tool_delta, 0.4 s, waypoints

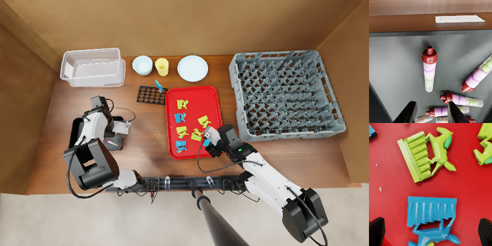R 134 837 171, -39 86 33, 64 -1 77, 77. L -381 835 226, -29 96 -1, 1 -1 -100, 27. Camera 895, 0 95 31, 100 0 0

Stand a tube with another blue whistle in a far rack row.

R499499524498497504501 L506498514501500502501
